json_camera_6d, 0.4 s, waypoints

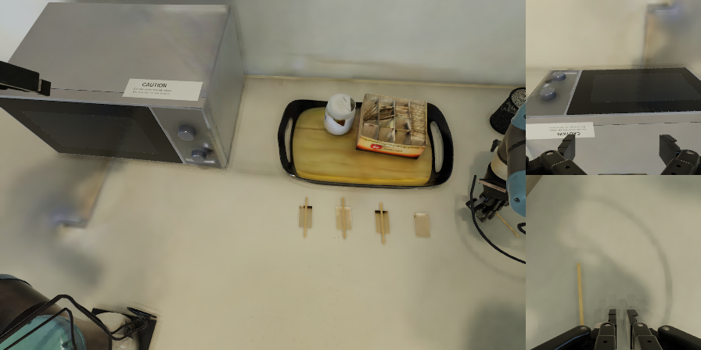R 528 94 742, 22 61 76, -92 38 -4, 14. L -381 -140 497, 14 -3 99, -98 -12 14, 88. Camera 778, -8 -46 -89
{"right": {"position": [0.528, 0.094, 0.742], "rotation": [0.314, 0.691, -0.651, -0.923, 0.383, -0.039], "gripper": 0.014}, "left": {"position": [-0.381, -0.140, 0.497], "rotation": [-0.115, 0.992, 0.050, -0.983, -0.121, 0.136], "gripper": 0.088}}

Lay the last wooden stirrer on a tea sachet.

{"right": {"position": [0.584, 0.093, 0.737], "rotation": [0.394, 0.542, -0.742, -0.888, 0.433, -0.155], "gripper": 0.014}, "left": {"position": [-0.381, -0.140, 0.497], "rotation": [-0.115, 0.992, 0.050, -0.983, -0.121, 0.136], "gripper": 0.088}}
